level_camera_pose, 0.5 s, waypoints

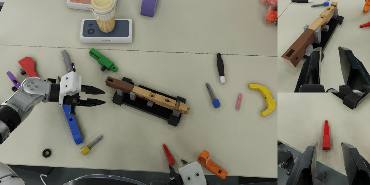R 101 645 79, -33 55 76, 92 0 40, 30. L -101 586 251, 94 35 5, 5 1 -100, 22. Camera 683, 0 91 41, 100 0 0
R525661270467555576592500540030 L475647313594535505505501400022

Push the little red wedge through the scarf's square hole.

R523669273467556576592501539030 L474646313594533505505501400022
